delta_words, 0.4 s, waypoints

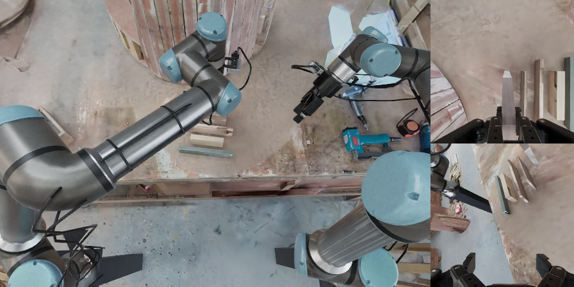R 286 778 400, -55 71 -44, 28 65 70, 88. L 5 803 519, 0 100 5, -12 5 -99, 20. Camera 985, 2 93 36, 100 -2 0

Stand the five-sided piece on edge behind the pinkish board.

R left 1 down 1 tipaway 0 L right 1 down 35 tipaway 0 close 19
